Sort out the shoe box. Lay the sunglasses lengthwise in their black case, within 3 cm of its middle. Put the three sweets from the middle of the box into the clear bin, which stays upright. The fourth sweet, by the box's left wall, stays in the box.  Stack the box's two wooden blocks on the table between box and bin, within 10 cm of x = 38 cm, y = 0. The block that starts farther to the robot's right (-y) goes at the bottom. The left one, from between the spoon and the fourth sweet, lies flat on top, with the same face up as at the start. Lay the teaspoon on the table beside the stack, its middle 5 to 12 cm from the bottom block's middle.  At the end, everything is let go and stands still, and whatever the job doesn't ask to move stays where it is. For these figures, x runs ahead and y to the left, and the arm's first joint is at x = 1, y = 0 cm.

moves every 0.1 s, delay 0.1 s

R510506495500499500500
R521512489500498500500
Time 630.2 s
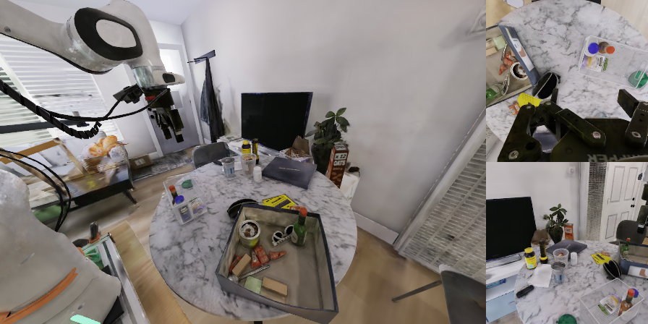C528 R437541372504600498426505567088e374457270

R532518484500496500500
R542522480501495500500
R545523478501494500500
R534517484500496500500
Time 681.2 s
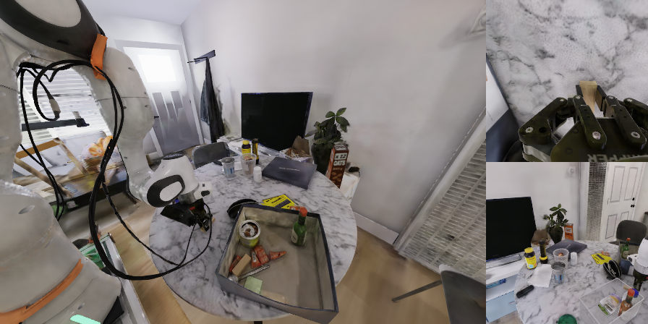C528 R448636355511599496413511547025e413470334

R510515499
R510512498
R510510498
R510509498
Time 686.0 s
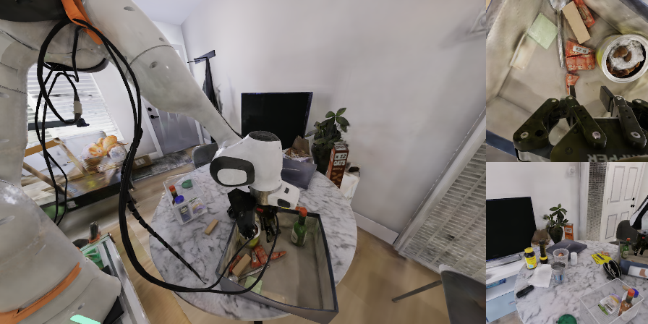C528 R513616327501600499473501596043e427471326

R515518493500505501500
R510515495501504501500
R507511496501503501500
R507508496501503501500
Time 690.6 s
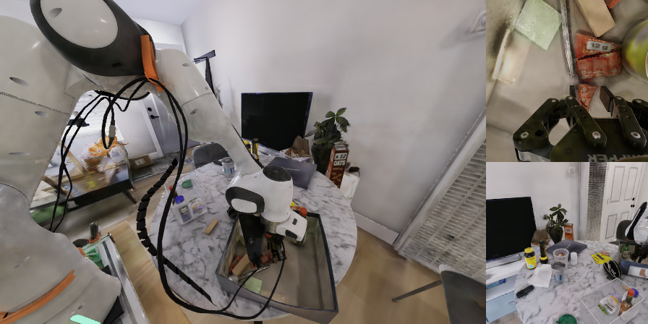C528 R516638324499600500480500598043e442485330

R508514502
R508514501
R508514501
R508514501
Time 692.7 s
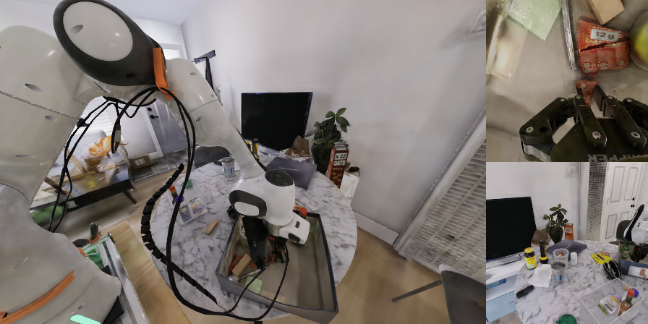C528 R520641324501600500481500598024e444489332

R494504501499500501476
R494504501
R494504501
R494504501
R494504501
R494499501
R494495501
R494483501
R494472501
R494457501
R492444501
R488451501
R483462501501501503490
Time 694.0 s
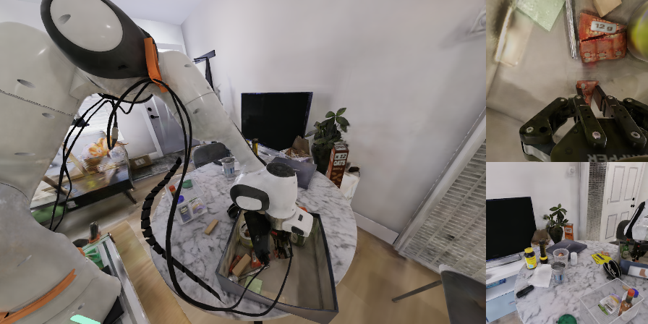C528 R523634324503600499480502598024e442486332

R480476499501502504490
R480485497500502504490
R482489496499501504490
R483489497499501504490
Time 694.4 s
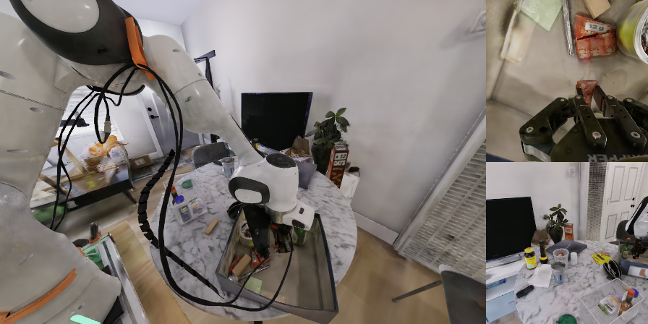C528 R522629325503600500480500598024e439482330

R486488499
R491490501
R495493501
R498497500
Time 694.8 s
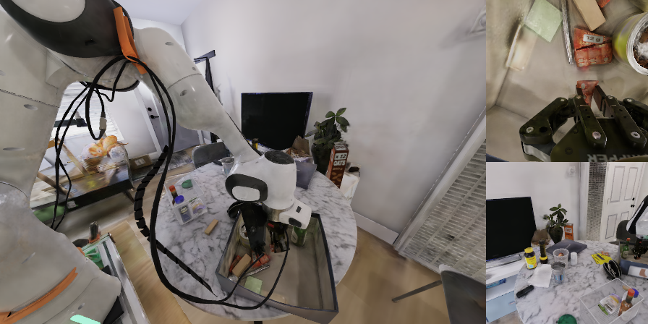C528 R519627324500600500481500598024e437479329

hold
R502502499
R503503500
R503503500
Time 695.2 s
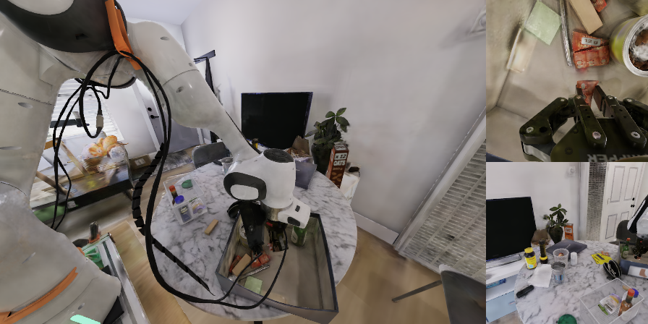C528 R518626324499600500481500598024e436478328

R503503500
R503503500
R503503500
R503503500
R503503500
R503502500
R504502501
R503501501
R503500501
hold
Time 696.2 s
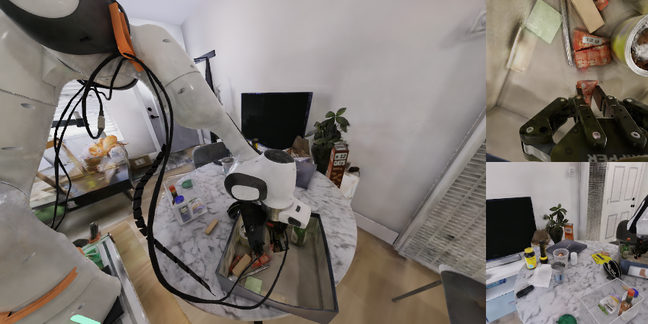C528 R518626324499600500481500598024e436479329

hold
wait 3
R496489502
R492478505
R478465514
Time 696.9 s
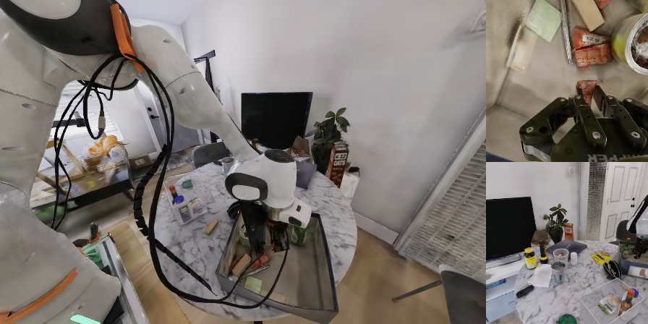C528 R519626324500600499481501598024e435478329

R463454524
R451455529
R444460530503500501490
R442466527504499502490
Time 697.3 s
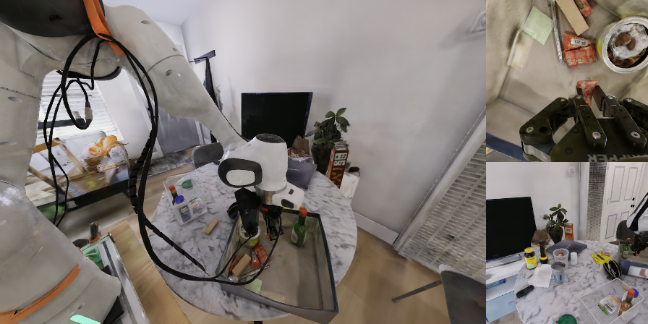C528 R514616331501600497481503598024e428472327

R455477516504500502490
R457480515503500501490
R457481516
R453480520
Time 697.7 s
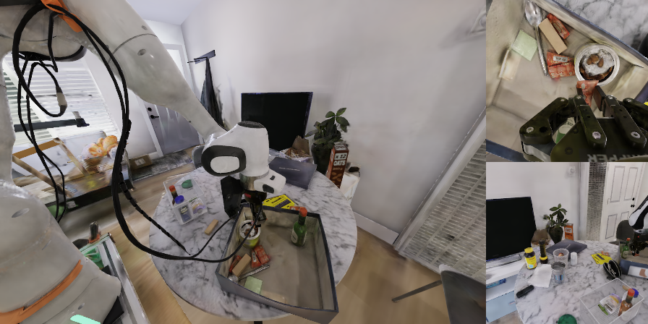C528 R503610337500600498480502598024e419465322

R461484518503500500490
R459485520504499500490
R459485520504499500490
R455485523504500500490
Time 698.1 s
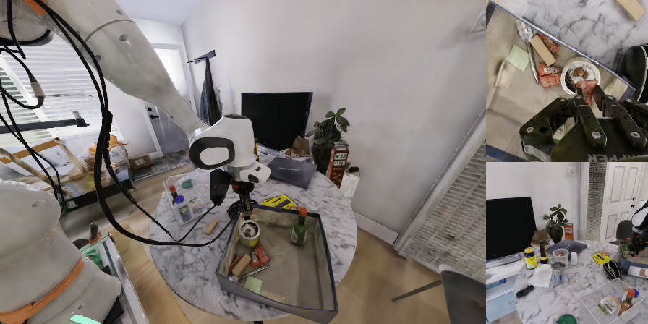C528 R494606343500600496480504598024e414461316

R462488520505500500490
R460488522505500500490
R458488522505500500490
R454488525505499500490
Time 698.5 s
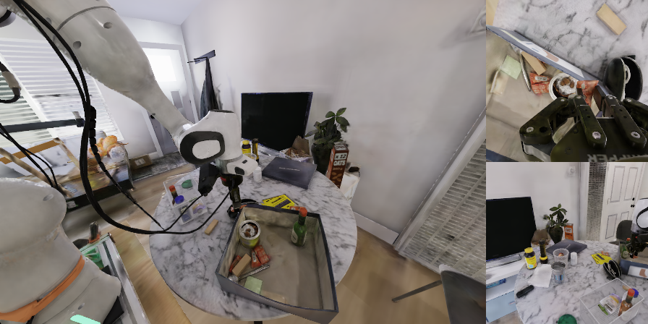C528 R485603349501600496479504598024e411458309

R461490520505499501490
R459491522505499502490
R457491524505499502490
R452490527504499502490
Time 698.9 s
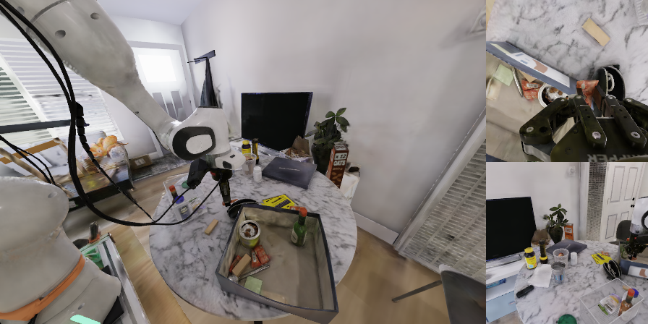C528 R477600355501600497479503598024e409456302

R459492521503499502490
R457493521503499502490
R456493520
R451493523
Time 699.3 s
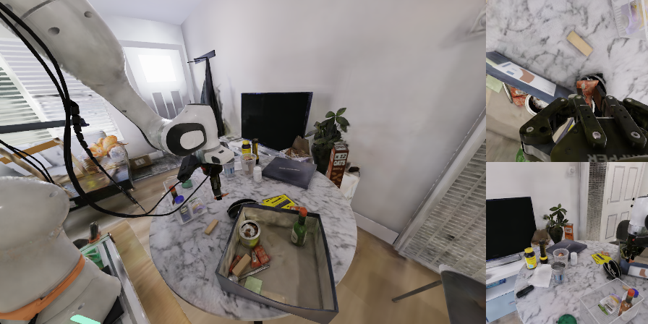C528 R468599363502600499479502598023e408455299

R459494517
R457494518
R456495518
R452494521
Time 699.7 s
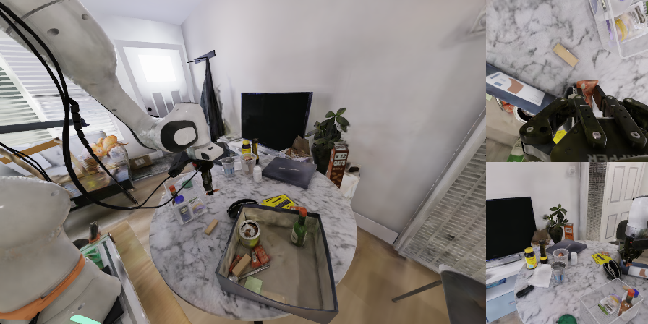C528 R458598370502600500479500598023e407455298

R460495515
R459496516500498502490
R458497516
R453498520
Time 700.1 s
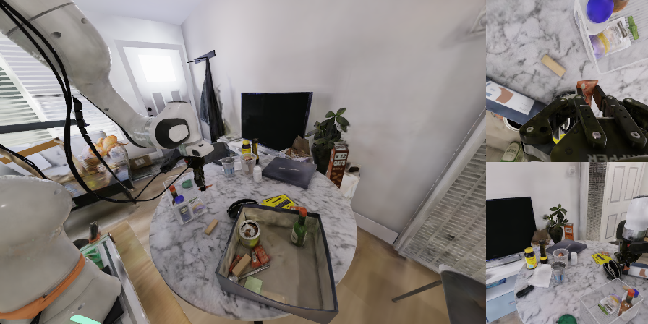C528 R448597377502600500478500598023e405454298

R461498515
R460500516
R460502518
R455503522
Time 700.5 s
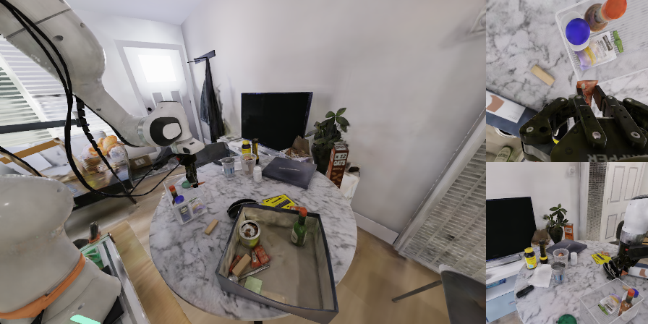C528 R438596382502600501476500597023e403454300

R464504518
R464507520
R463509522
R459511526499500502490
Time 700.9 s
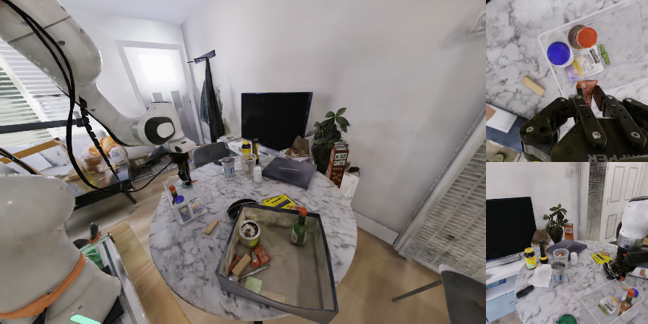C528 R428597388502600501476500597023e401455303

R467510521
R466514522
R466518523
R462521527
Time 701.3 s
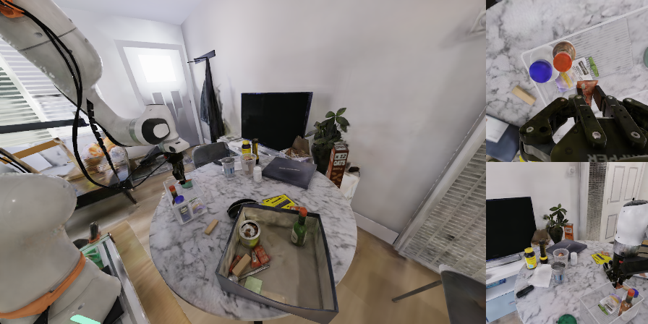C528 R419599394501600500476500597023e399456309

R469517522
R471524521
R472529520501500501490
R474531519
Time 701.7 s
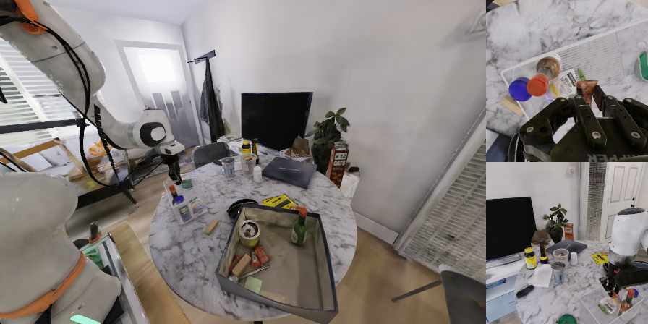C528 R411604400501600500475501597023e395458317

R477539516
R482546513
R488544510
R493547507
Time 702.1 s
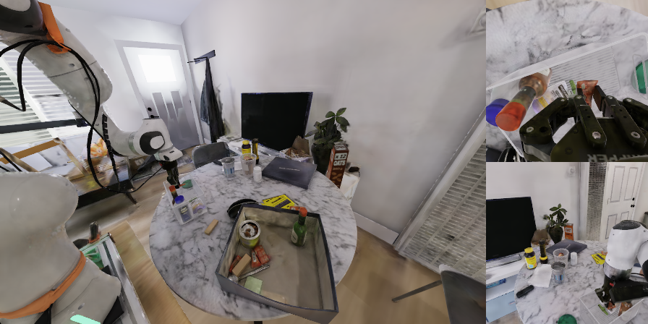C528 R405614403501600500476500597023e392462327

R497546506
R500544505
R501539504
R500527504
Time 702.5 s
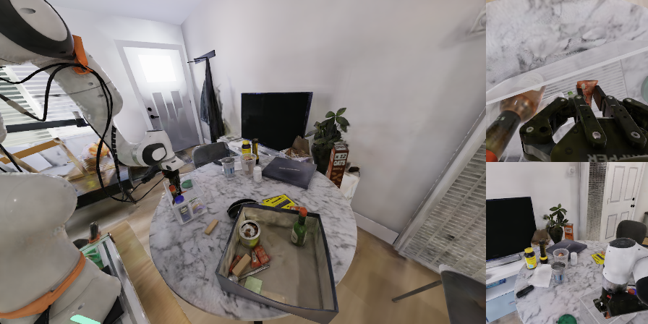C528 R403626404501600500476501597023e390469337

R499522504
R499518504
R498516503
R499515502
